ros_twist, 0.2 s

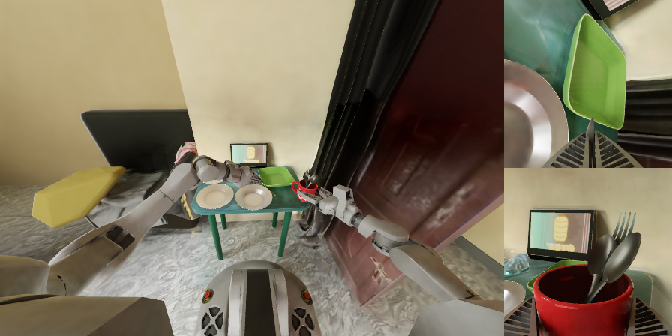R 438 -252 113, 89 42 -18, 43 -90 0, 91. L 498 -11 125, 55 -62 -56, 21 -55 81, 2. Base. Camera -121 23 575, 86 1 -52, 1 -100 0

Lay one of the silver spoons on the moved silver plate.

right_twist: {linear: {x: 0.000, y: 0.000, z: 0.000}, angular: {x: 0.00, y: 0.00, z: 0.00}}
right_gripper: {position: 0.050}
left_twist: {linear: {x: 0.018, y: 0.168, z: -0.197}, angular: {x: -0.19, y: 0.81, z: -0.08}}
left_gripper: {position: 0.000}
cmd_vel: {linear: {x: 0.000, y: 0.000}, angular: {z: 0.00}}
